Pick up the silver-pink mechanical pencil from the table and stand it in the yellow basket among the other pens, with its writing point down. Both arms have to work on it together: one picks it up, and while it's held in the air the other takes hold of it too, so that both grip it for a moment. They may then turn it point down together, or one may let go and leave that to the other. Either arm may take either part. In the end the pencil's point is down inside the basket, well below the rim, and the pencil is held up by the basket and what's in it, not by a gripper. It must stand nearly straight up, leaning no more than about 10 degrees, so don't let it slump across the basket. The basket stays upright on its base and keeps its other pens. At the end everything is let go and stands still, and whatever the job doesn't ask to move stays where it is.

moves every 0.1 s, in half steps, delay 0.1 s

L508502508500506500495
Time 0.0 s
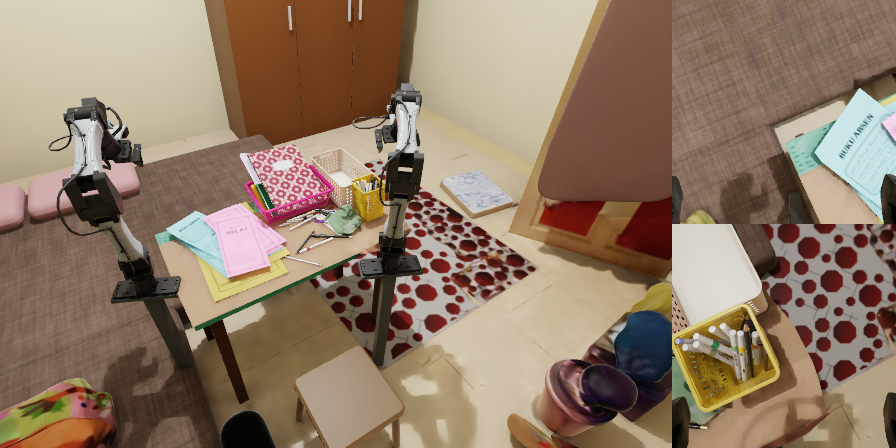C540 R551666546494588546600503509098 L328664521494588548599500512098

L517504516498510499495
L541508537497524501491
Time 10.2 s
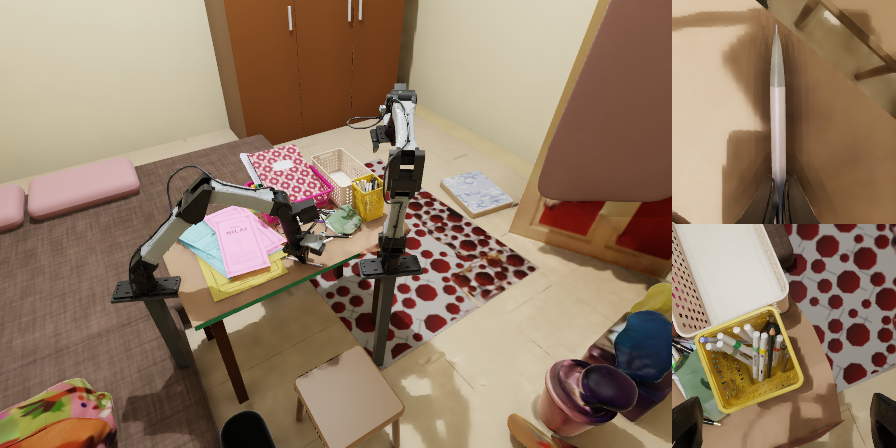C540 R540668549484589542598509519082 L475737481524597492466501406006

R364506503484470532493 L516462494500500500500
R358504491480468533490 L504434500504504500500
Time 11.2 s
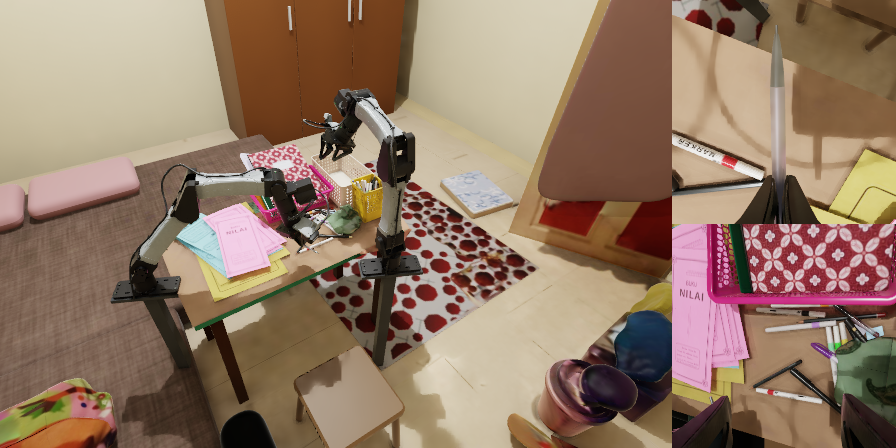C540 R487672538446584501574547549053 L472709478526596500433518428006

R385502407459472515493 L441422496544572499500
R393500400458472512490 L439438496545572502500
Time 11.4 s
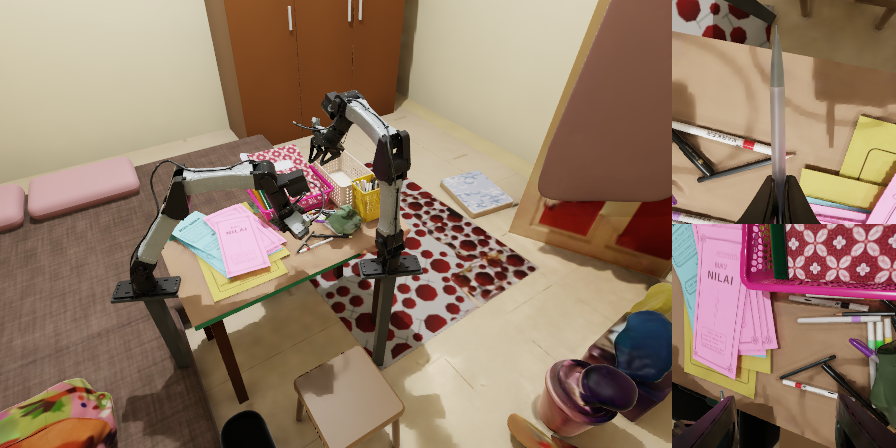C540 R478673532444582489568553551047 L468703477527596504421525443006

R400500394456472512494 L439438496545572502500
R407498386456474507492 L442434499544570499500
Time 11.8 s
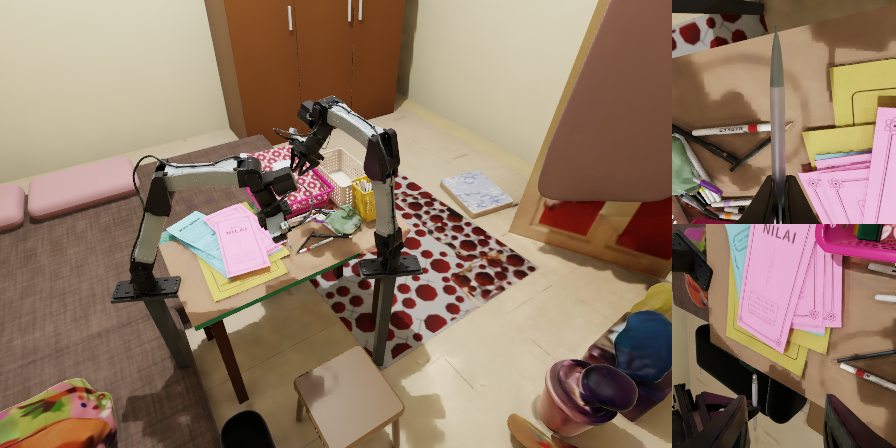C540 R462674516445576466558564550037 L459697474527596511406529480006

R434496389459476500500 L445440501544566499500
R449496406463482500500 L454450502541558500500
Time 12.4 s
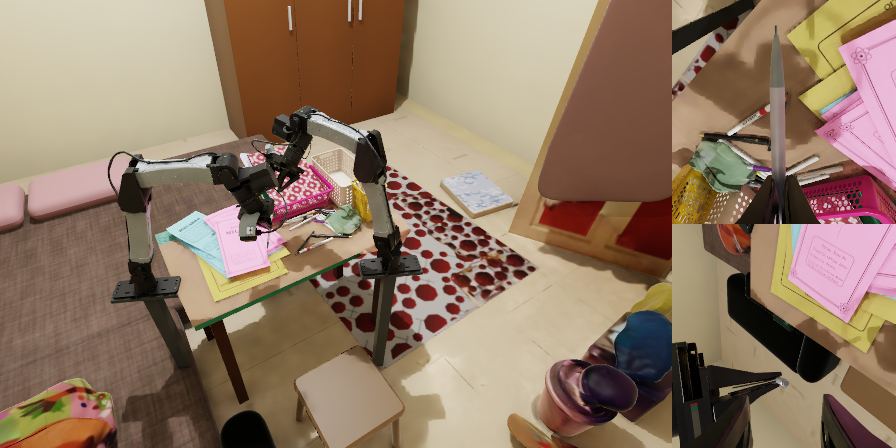C540 R451674499451568446551573546037 L449691472531593519406526522006

R495496481487498499500 L492480509511508496500
R497496486490498498500 L492482508509502495500
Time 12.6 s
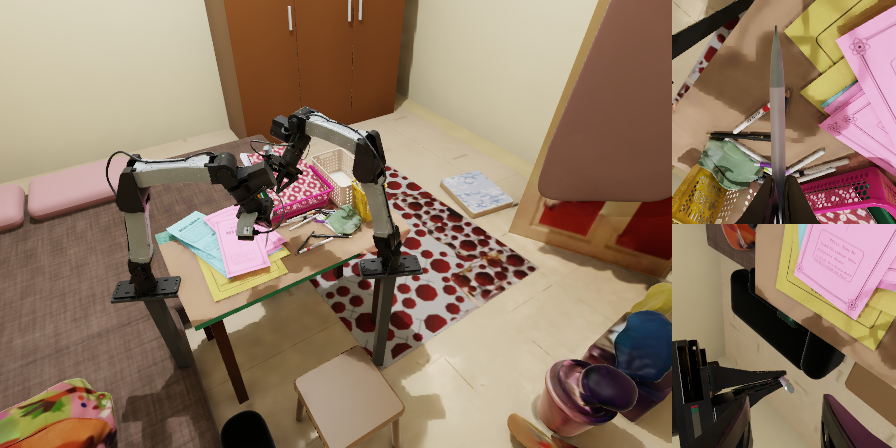C540 R451674497451567445550574545037 L449690473532593520407526527006

R499498487490498498500 L492482508507500494500
R499498487490498498500 L492484508505498493500
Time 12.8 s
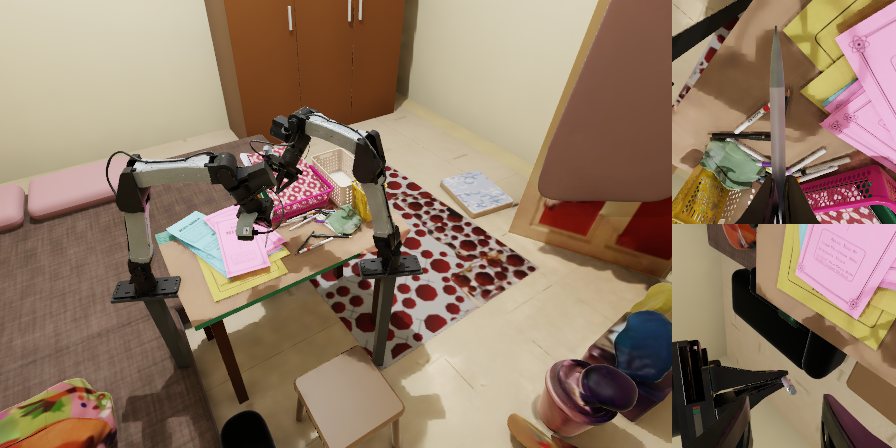C540 R451674497451567444550574545037 L449690473531593521407525528006

R498498488490498498500 L492484508505498493500
R498498488490498498500 L491484507505498493500
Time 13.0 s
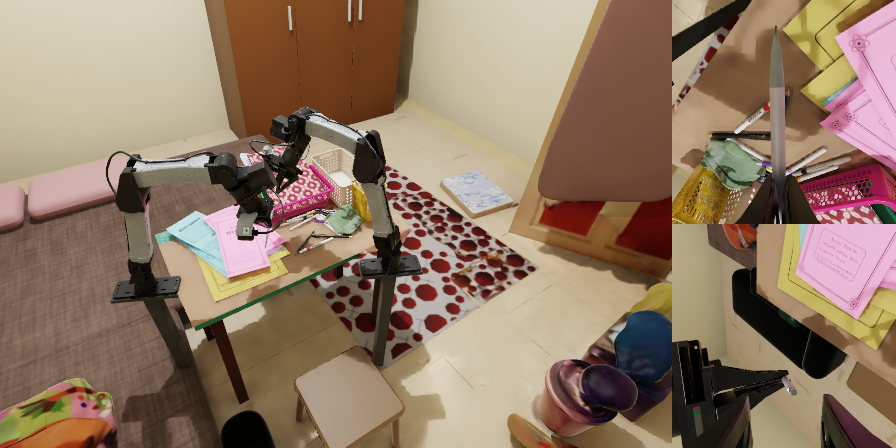C540 R451674497451567444550574545037 L449690473532593521407525528006

R498498488490498498500 L491484507505498493500
R498498488492498499500 L491482507504498495500
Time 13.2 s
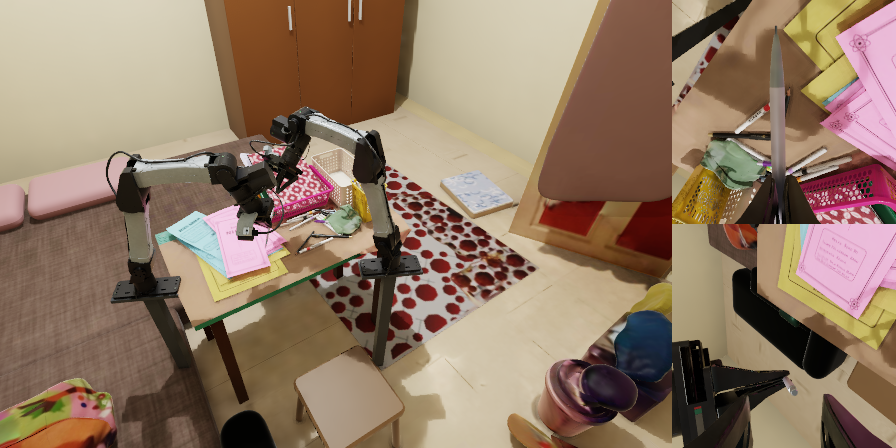C540 R451674497451567444550574545037 L449690473531593521407525528006

R498498488492498499500 L491480507505498493500
R498500490493498497500 L491480507505498493500
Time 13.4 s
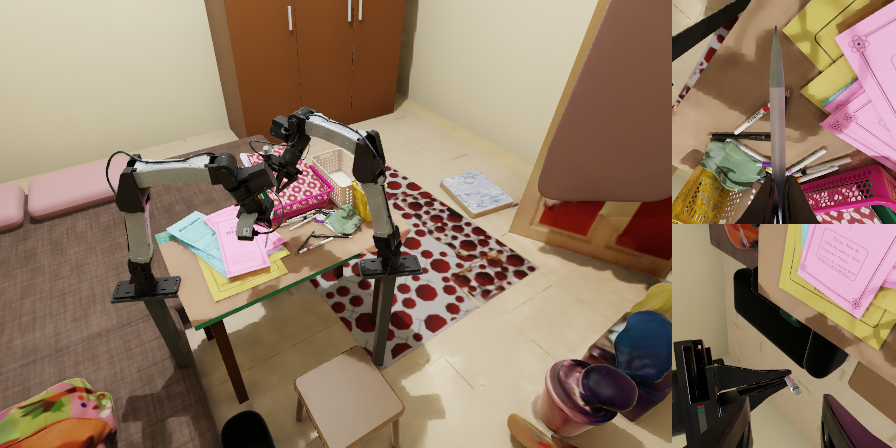C540 R450674497451566444550574544037 L449690473531593521407525529006

R499500491494498498500 L491480507505498493500
R499500491494498498500 L491480507505498493500
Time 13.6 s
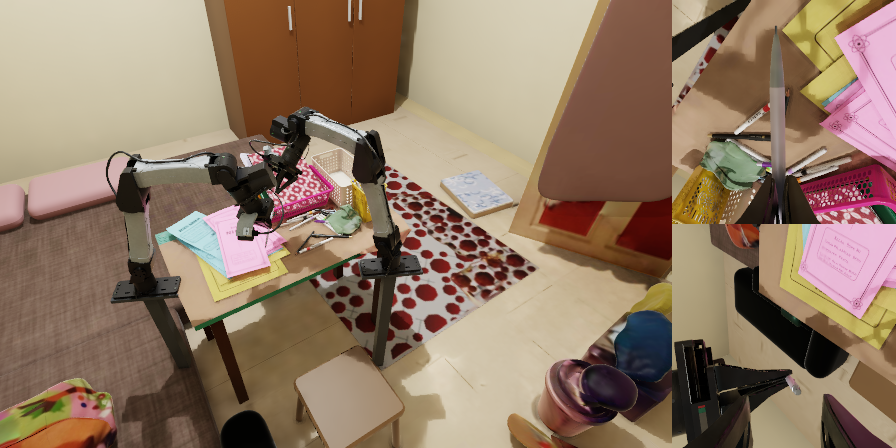C540 R450674497451566444550575544037 L449690473531593521407525529006

R500498489494498498500 L491480507505498493500
R500498489494498498500 L493482506504498495500
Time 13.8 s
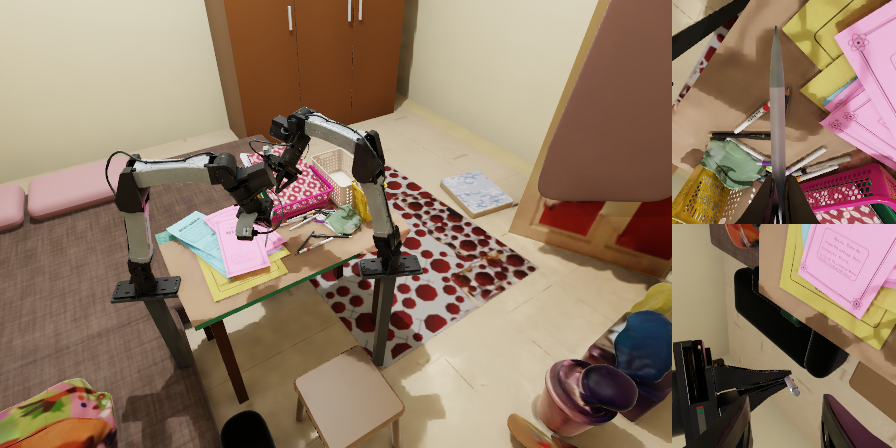C540 R450674497451566444550574544037 L449689473532592522408526529006

R500498489494498498500 L496488505
R500500489494498498500
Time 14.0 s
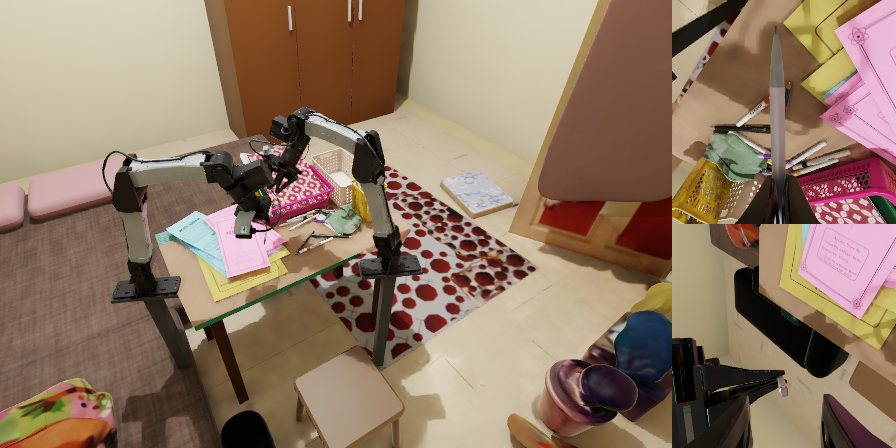C540 R450674497451566444550574544037 L448688473534591523408527529006

R500500489494498498500
R499500491
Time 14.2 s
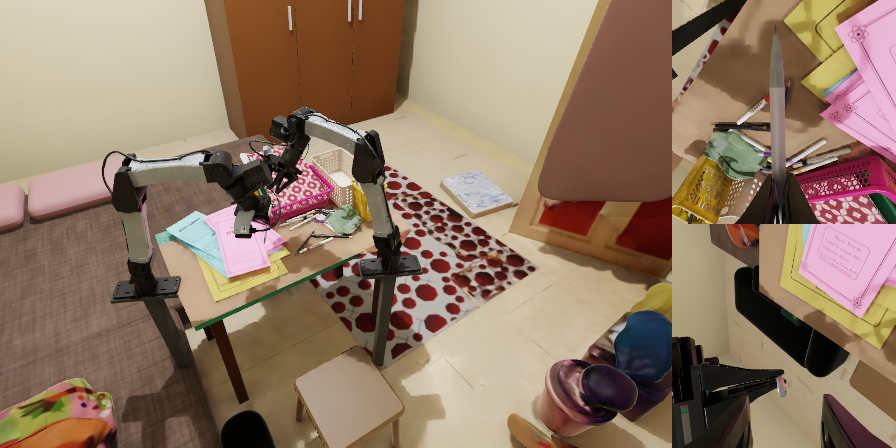C540 R450674497451566443550575544037 L448687473534591523408527529006

R501500494
R501500494
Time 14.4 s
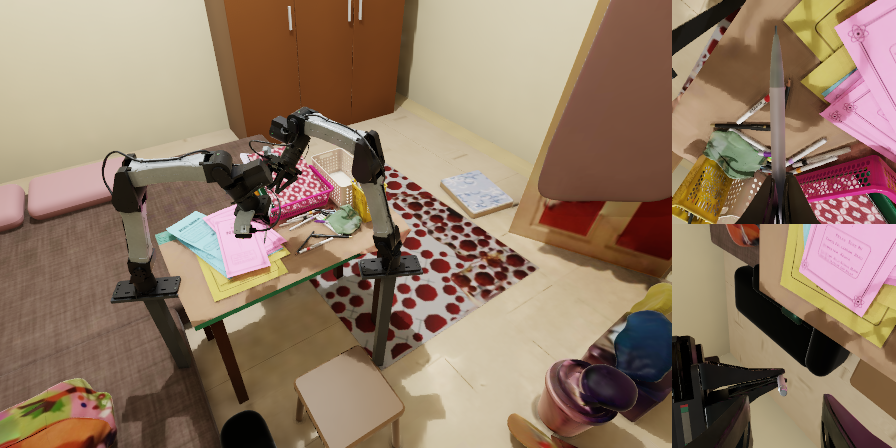C540 R450674496452566443551575543037 L448687473534591523408527529006

R500500496
R500500496
R500500496
R501498494
R500502489
R497504486
R497514472
R499524462
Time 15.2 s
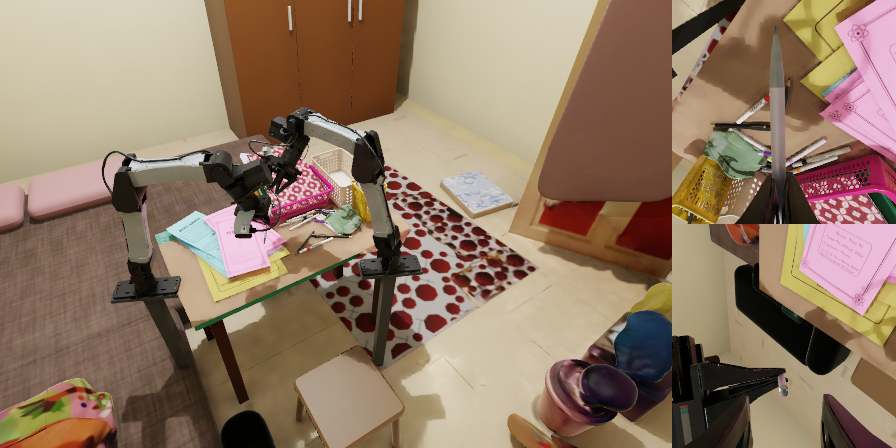C540 R450675495453566442551574543037 L448687473534591523408527529006

R499524456
R497512457501500507500
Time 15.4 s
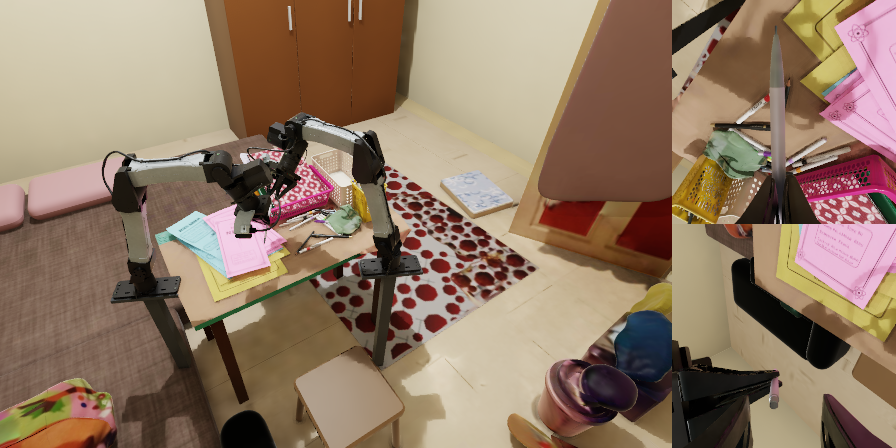C540 R450680491456566440554573541037 L448687473534591523408527529006

R496500470502502510500
R496496479502502510500
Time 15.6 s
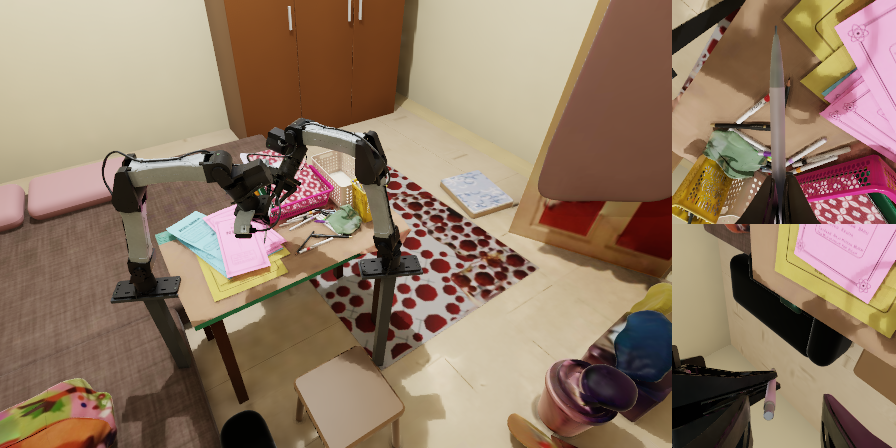C540 R450680489455566440553574542037 L448687473534591523408527529006

R495494491503502508500
R498494495502502505500
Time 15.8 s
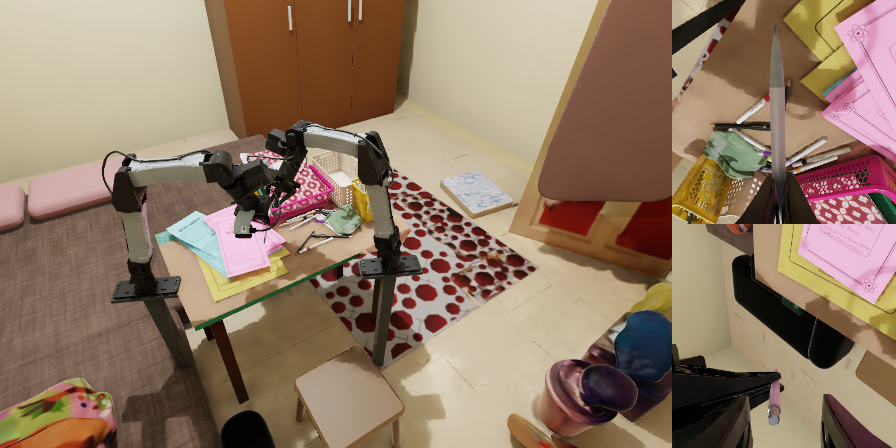C540 R449681487454566440553574541037 L448687473534591523408527529006

R502490496
R504492495
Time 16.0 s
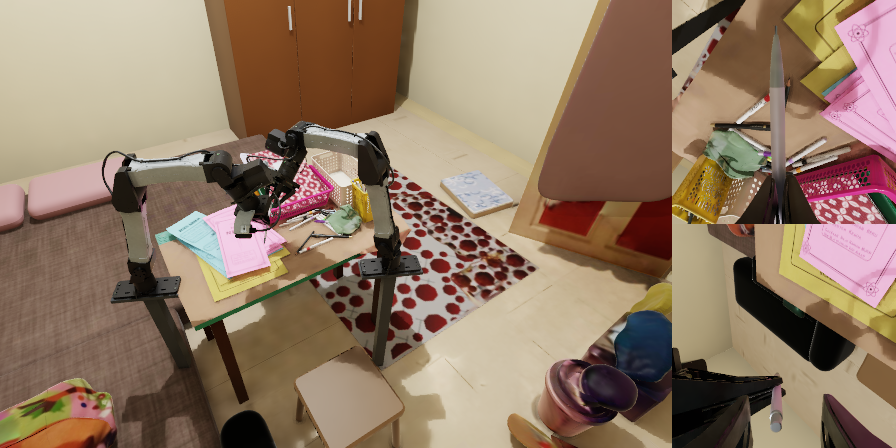C540 R449681488453565441552575541037 L448687473534591523408527529006

R505492493
R507492494
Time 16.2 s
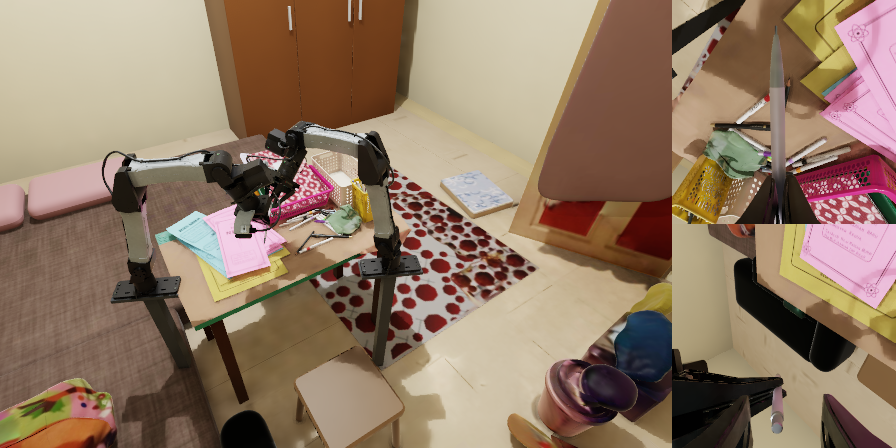C540 R449681488453565441552575541037 L448687473534591523408527529006

R507492494
R507492494
R507492494
R507492494
R507492494
R506492496
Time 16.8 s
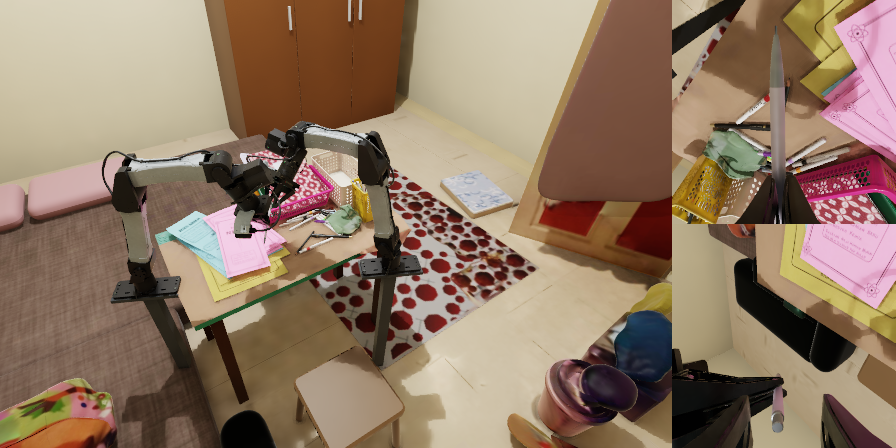C540 R449681487453565441552575541037 L448688473534591523408527529006

R503494497
hold
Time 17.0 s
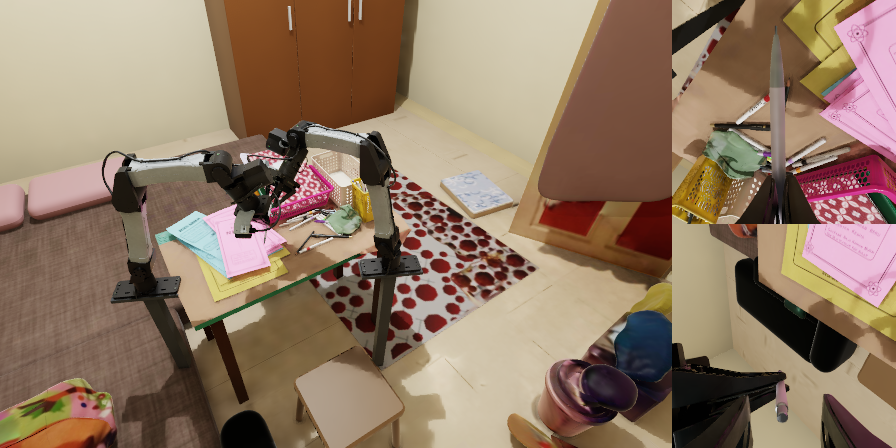C540 R449680487452565441551575542037 L448688473533591523408527529006

hold
hold
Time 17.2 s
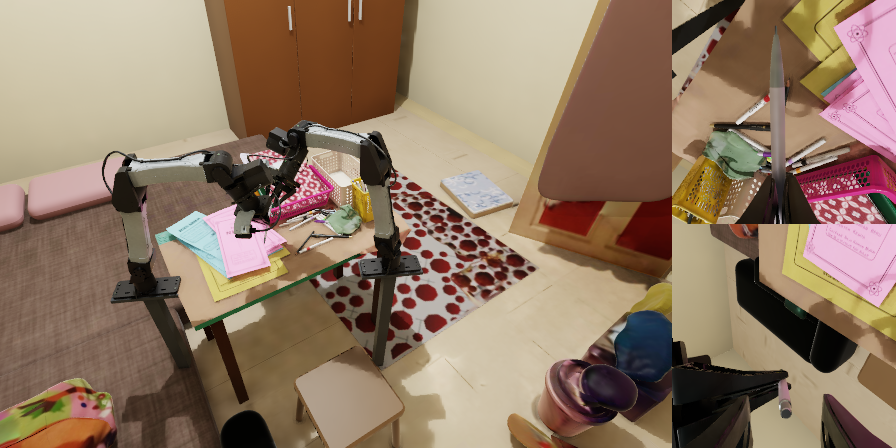C540 R449680487452565441551575542037 L448688473533591523408526529006

hold
R500502500502500501469
R500502500502500501469
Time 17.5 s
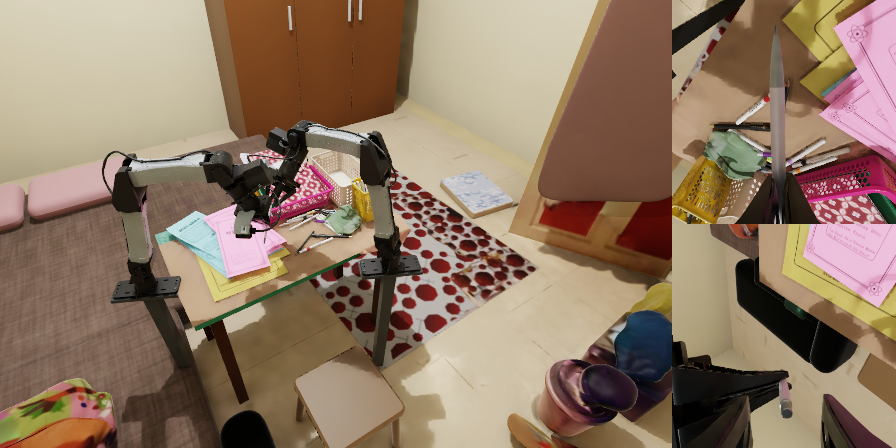C540 R449680487452565441551575542021 L448688473533591523408526529006

R500502500500500500485
hold
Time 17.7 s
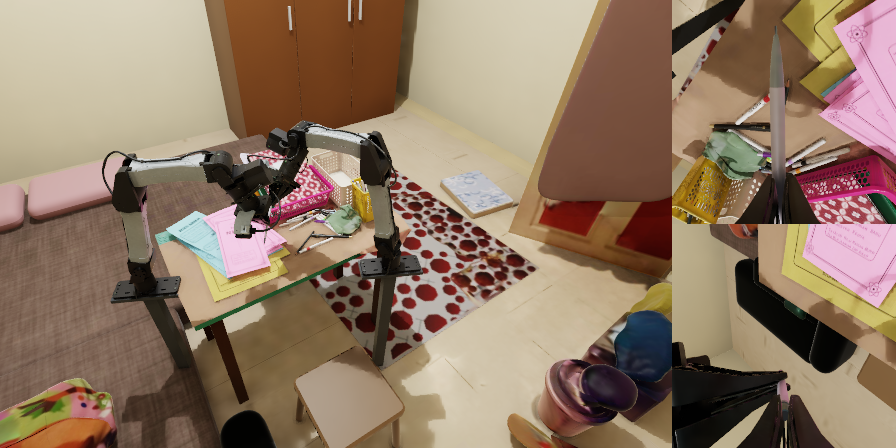C540 R449680487452565441551575542006 L448688473533591523408526529006

hold
hold
R500500500500500500506
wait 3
L500500500501500498520
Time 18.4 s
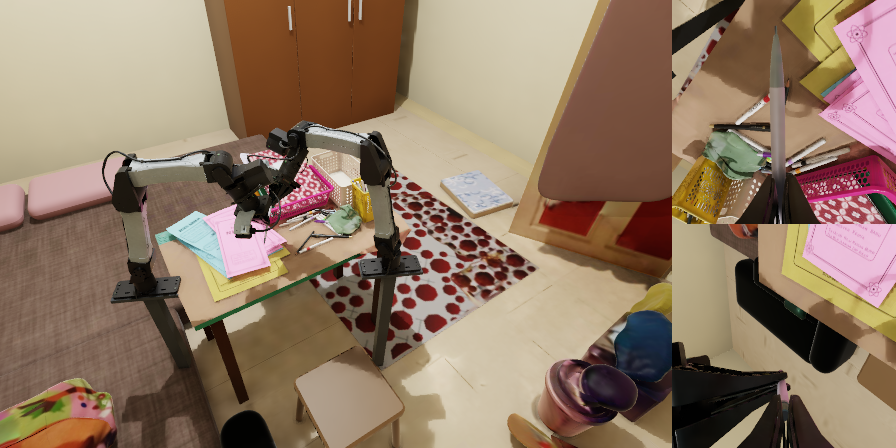C540 R449680487452565441551575542005 L448688473533591523408526529006

L500500500501500498520
L500500500501500498513
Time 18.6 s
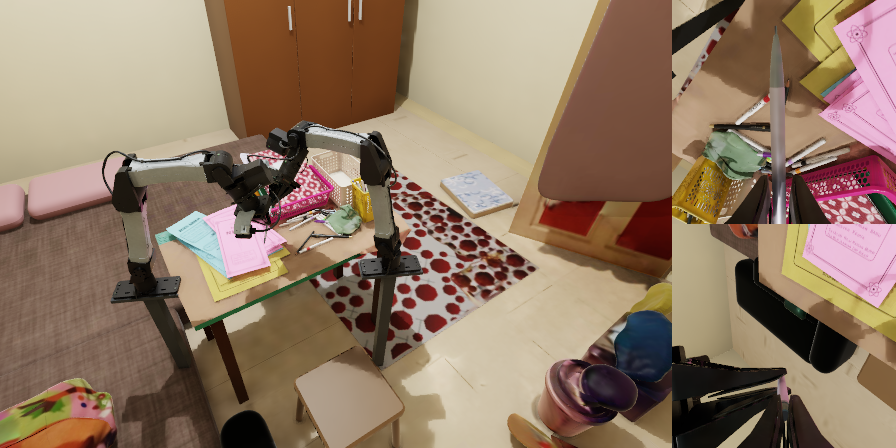C540 R449680487452565441551575542005 L448688473533591523408526529019

hold
hold
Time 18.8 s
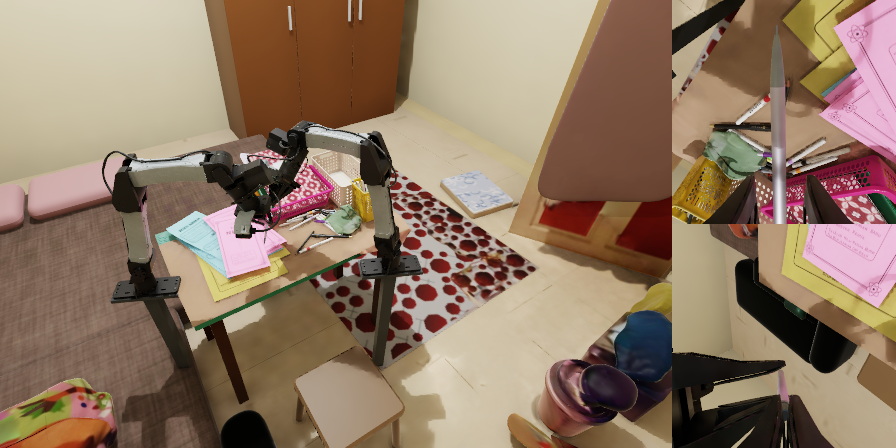C540 R449680487452565441551575542005 L448688473534591523408527529025

hold
L496494498500500500505
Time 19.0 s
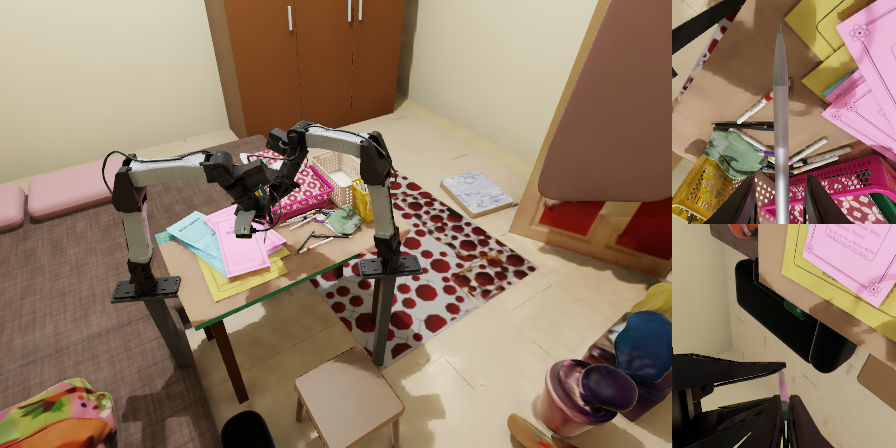C540 R449680487452565441551575542005 L448688474534591523408527529025

L493490497499500502505
R503498503 L487476494497498501500
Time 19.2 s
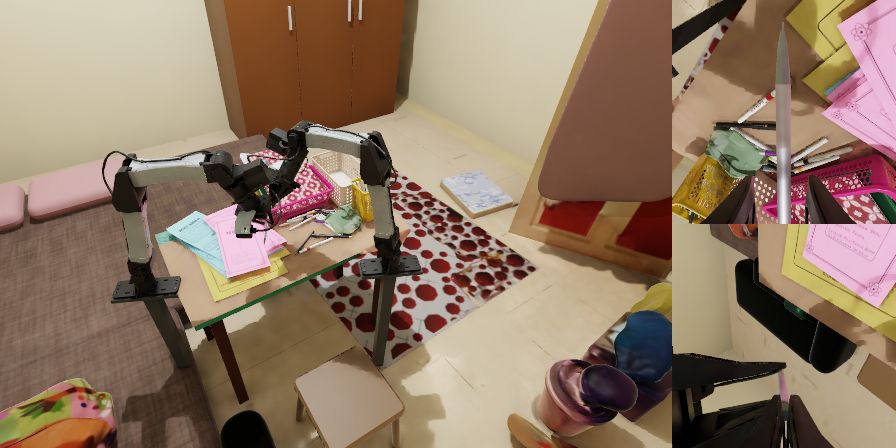C540 R449680487452565441551575542005 L448688474534591523408527529029

R507498505 L482460492
R516492524504504502500 L475448502496490498500
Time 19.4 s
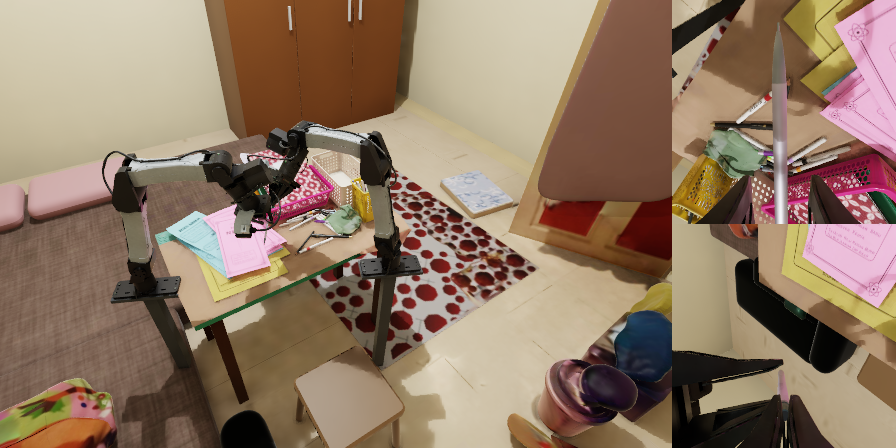C540 R449680487452565441551575542005 L448686474534591523408527529029

R524486541508508501500 L467448512494482498500
R540476569516514503500 L456456531491470496500
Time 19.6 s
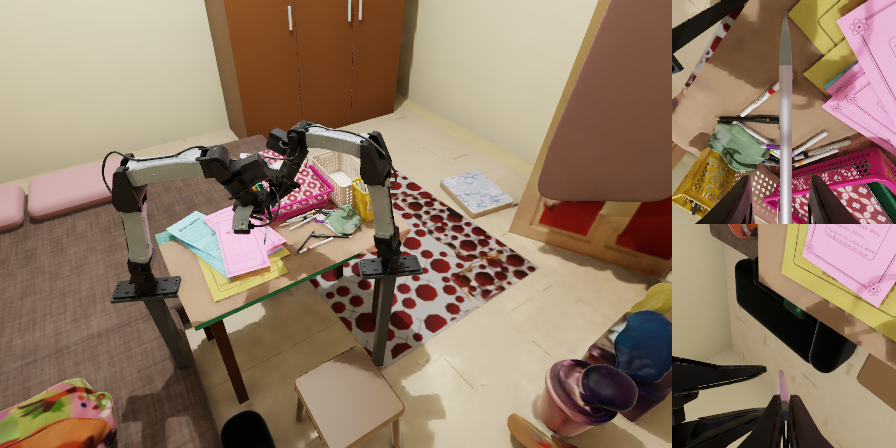C540 R450680488452565442551575542005 L447682474535591523408528527029

R552468596524522506500 L448458550489460495500
R565456622533528505500 L441464571486448492500
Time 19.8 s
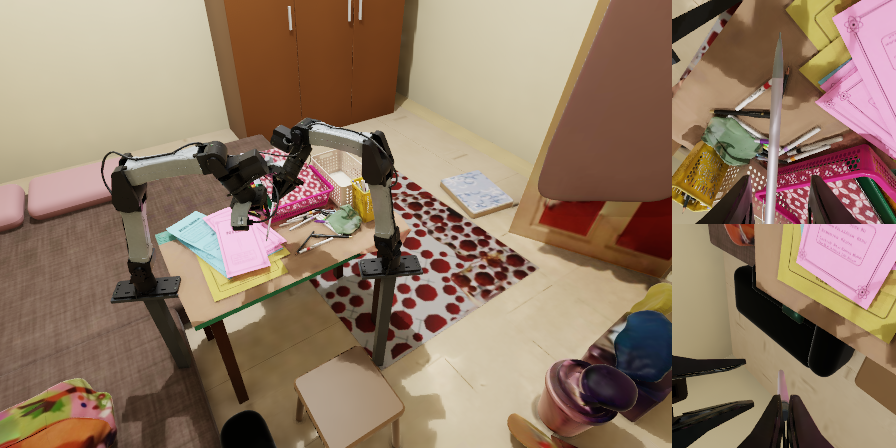C540 R453678494448567447553574541005 L444680477533591524406528519029

R575448634541532505500 L441470581483440488500
R590446636545536502500 L440480585482436486500
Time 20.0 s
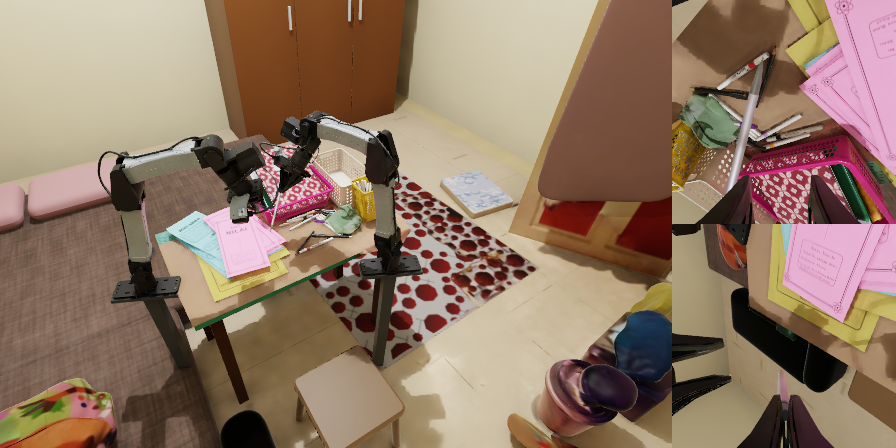C540 R458674505442570458555572542005 L440678485531591527405531504029

R602452633547538496500 L439486583481434483500
R617460624545538491500 L437492575479434482500
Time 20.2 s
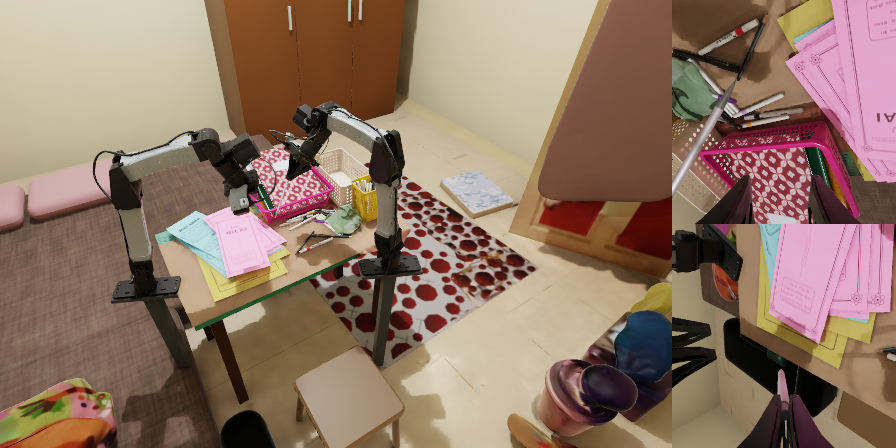C540 R466670515437573472559568543005 L436677493529591530407534487029

R625464619547538487500 L437496571479434482500
R637472607545538482500 L436498568480434481500
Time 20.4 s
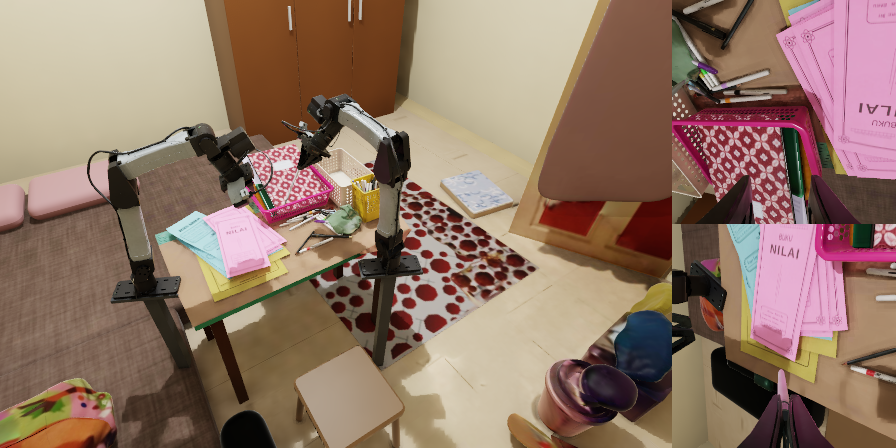C540 R475667525436576487565562543005 L431677500527591531412536470029

R646476597544540479500 L435498566481434479500
R654476583543540477500 L432498562482434477500
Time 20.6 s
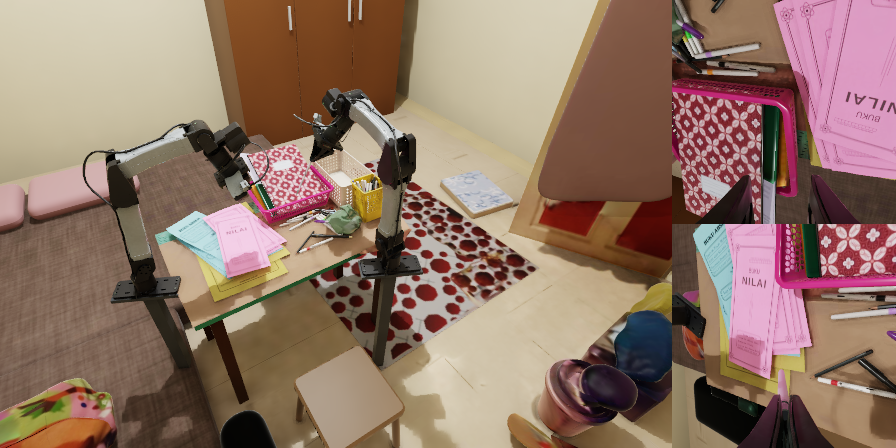C540 R485664533438578503572556541005 L425677507524592532419537454029

R660478573540540473500 L433494560484434476500
R665486557536540467500 L436494553486438477500
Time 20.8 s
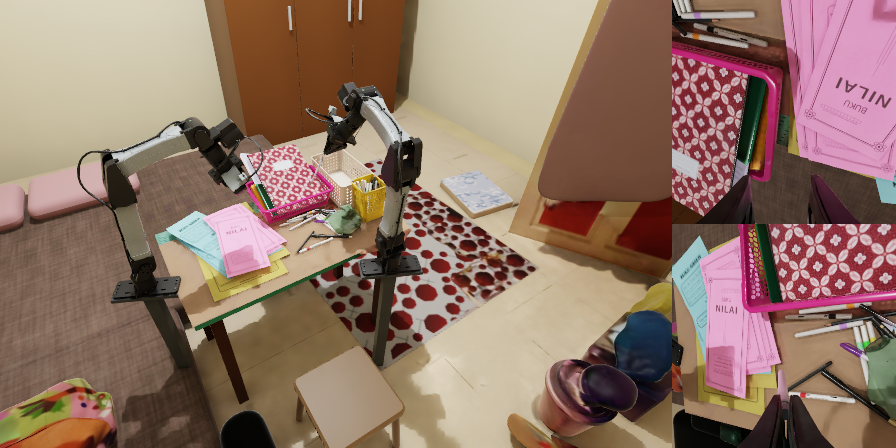C540 R497661539442579519579548538005 L419677513523592533430539440029

R666496545530540465500 L438494548486440477500
R660504527526540463500 L449496537488448477500
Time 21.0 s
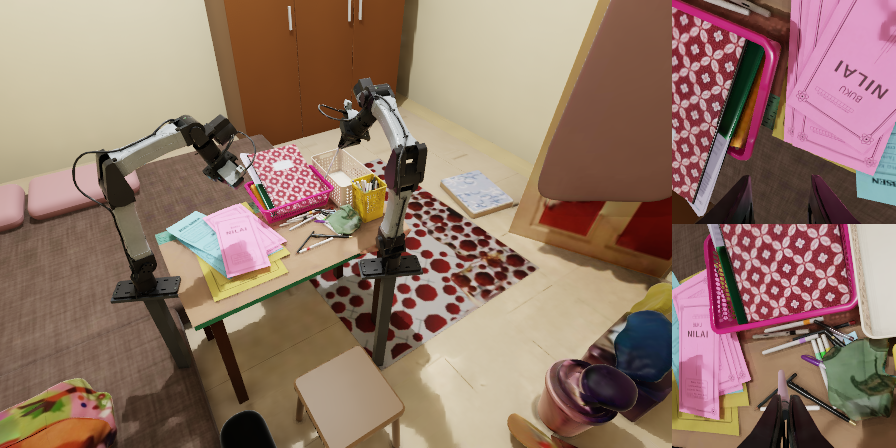C540 R510659542451581532586540532005 L413677518521592534442540429029

R656508517523538462500 L457496529491456481500
R643512507520536463500 L471494516492468483500
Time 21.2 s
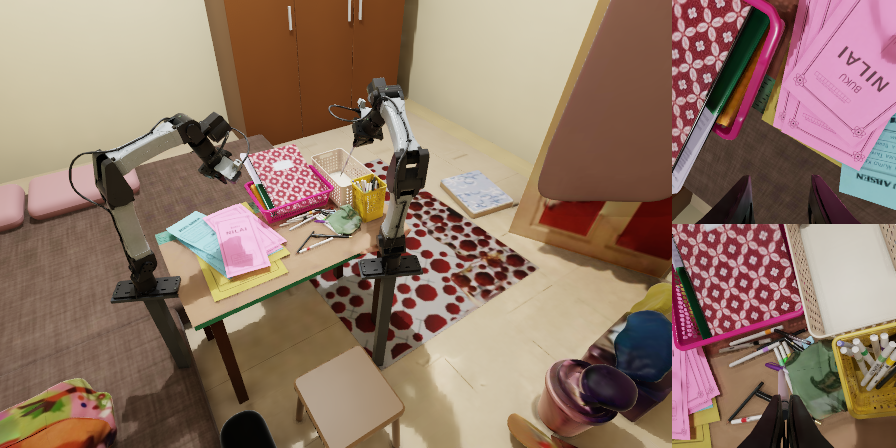C540 R519660543458582540591534526005 L410677521520592535451540423029

R633512505519534465500 L481494509495476487500
R612514502515528470500 L491494501497486488500
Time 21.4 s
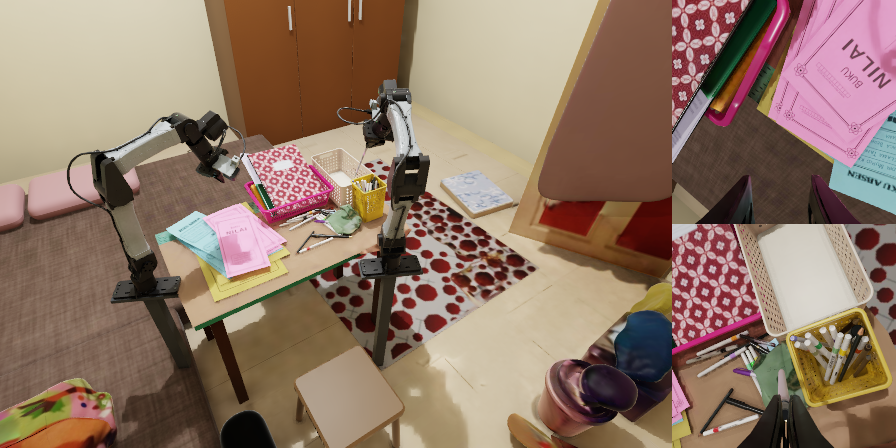C540 R532661541472583548596524516005 L407677523519592535459540418029

R596512504514524471500 L497494497498492490500
R570506508512518477500 L500494496497494492500
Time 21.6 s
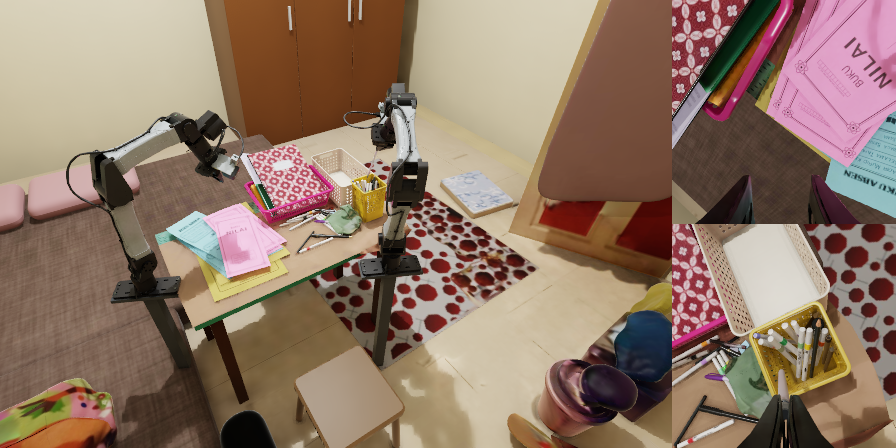C540 R539662540480583552598518509005 L406677523520591535461540417029

R554504510508514482500 L502494496499496493500
R538500514508508486500 L502494496499496493500
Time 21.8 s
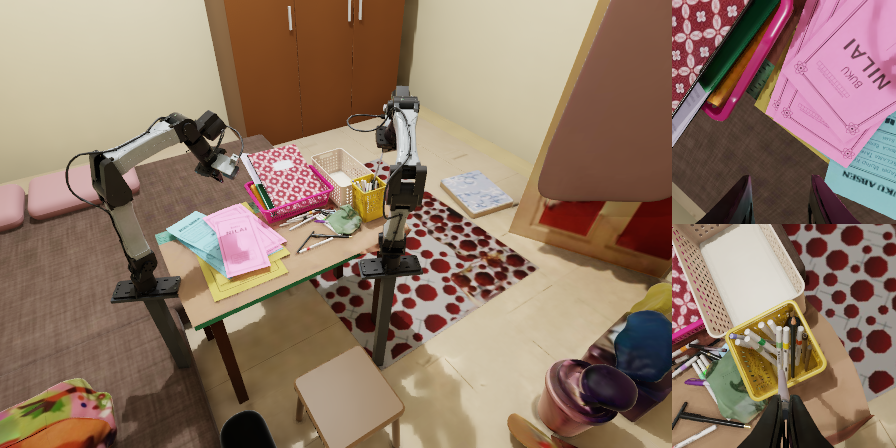C540 R543663539485583554599514507005 L406677523520591535462540417029

R528500516505506489500 L502494496499496493500
R520500515503504493500 L502494496499496493500
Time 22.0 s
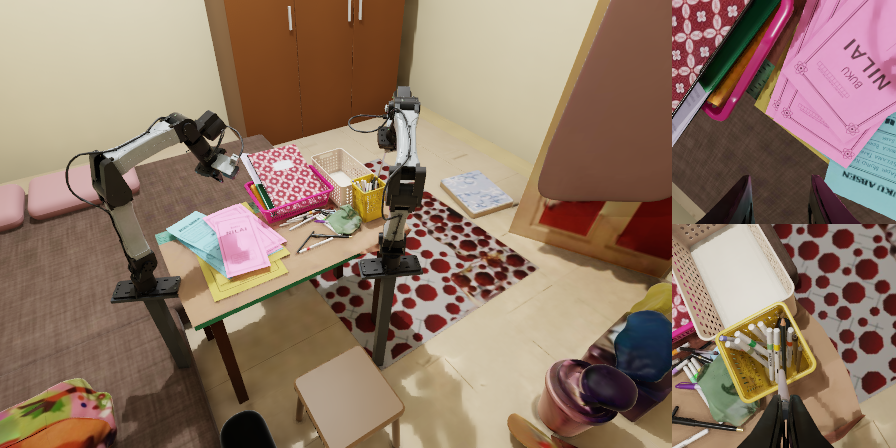C540 R544663539486583554599513506005 L406677523520591535462540417029

R518496514505504493500 L502494496499496493500
R516496513505504493500 L502494496499498493500
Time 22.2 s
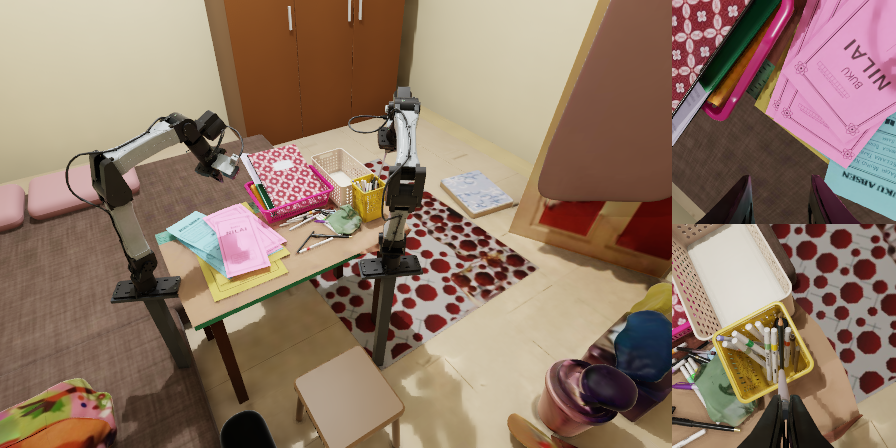C540 R544663540487583555599512506005 L407677523520591535462540417029

R516496513504504495500 L502494496499498493500
R516498513502504494500 L500494496499498493500
R516498513502504494500 L500494496498498495500
R516498513502504494500 L500494496500498496500
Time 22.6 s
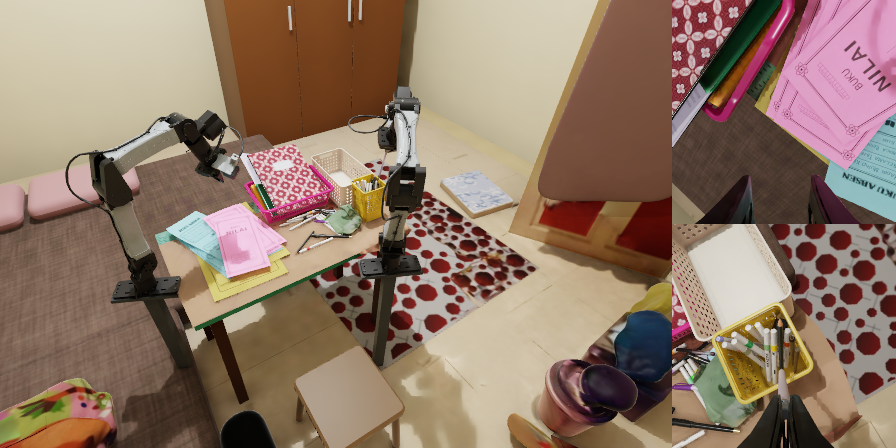C540 R544663540487583555599512506005 L407677523520591535462540417029

R516498513502504494500 L499494497
R516498513502504494500 L499494497500498496500
R514498513502504494500 L499494497500498496500
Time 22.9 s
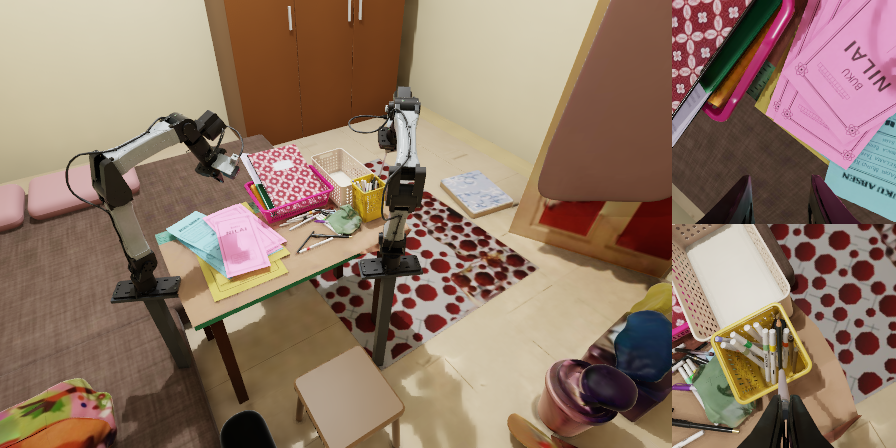C540 R545663540488583555599511505005 L407677523520591535462540417029

R511498511 L500494496500498496500
R506496507 L500494496500498496500
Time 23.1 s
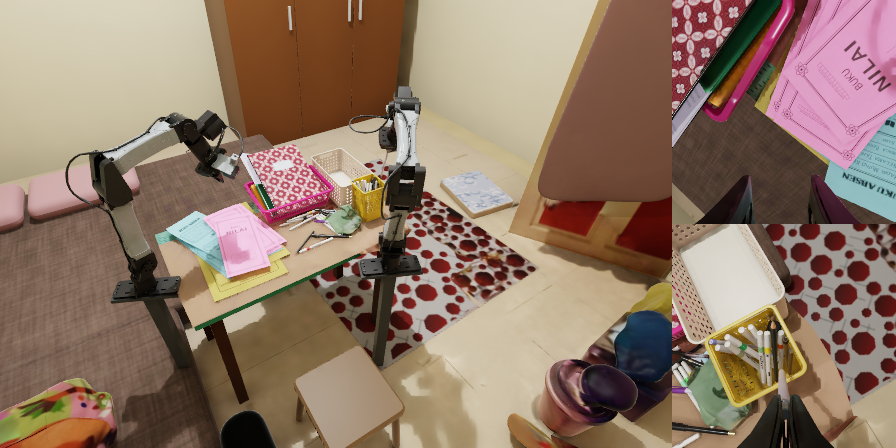C540 R546663541489583555599510504005 L407677523520591535462540417029

R502496505 L499494497500498496500
R502496505 L499494497
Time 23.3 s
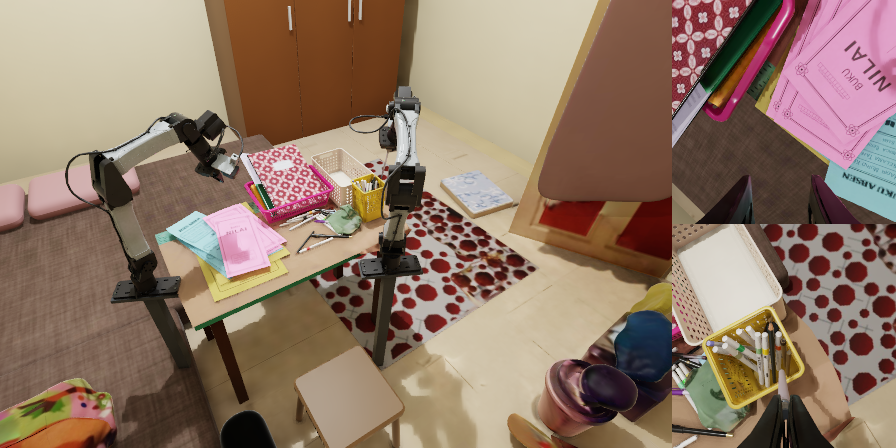C540 R546663541490583555599509504005 L407677523520591535462541417029

R502496505 L499496497
R500496504 L499496497
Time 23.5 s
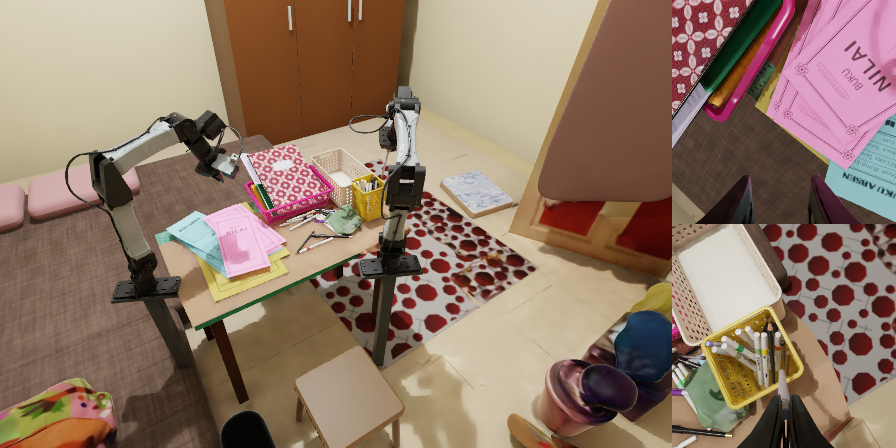C540 R546663541490583555599509504005 L407677523521591535462541417029

R500496504 L499496497
R501496503 L499496497
R501496503 L499496497
R500496504 L501496498
R500496504
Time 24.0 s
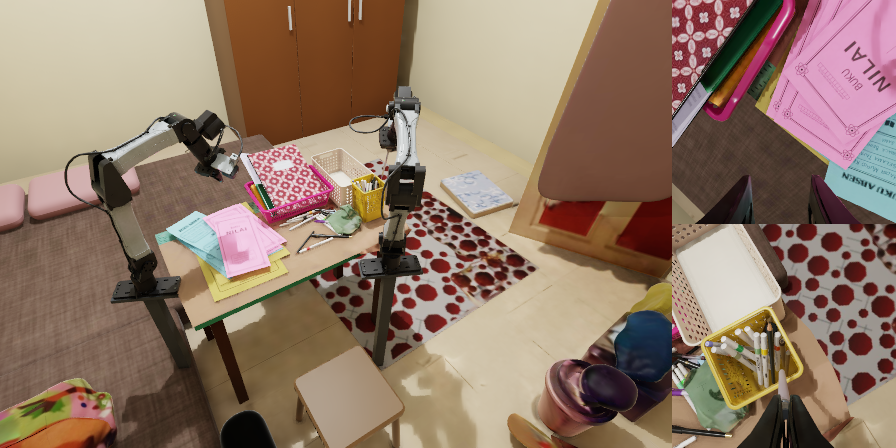C540 R546663541490583555599509504005 L406676523521591535463541417029

R500496504
R501496503
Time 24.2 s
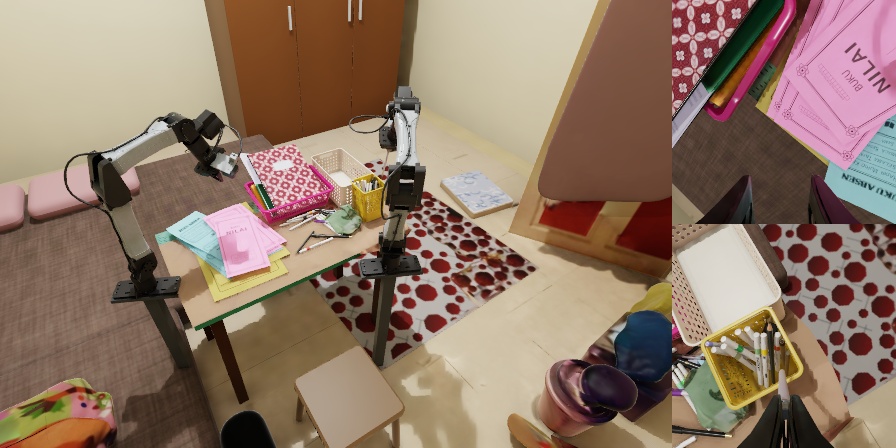C540 R546663541490583555599509504005 L407676523522591535464541416029

R501496503
R501500503
R501506503503502499500
R501522503502504496500
R500538500499504493500
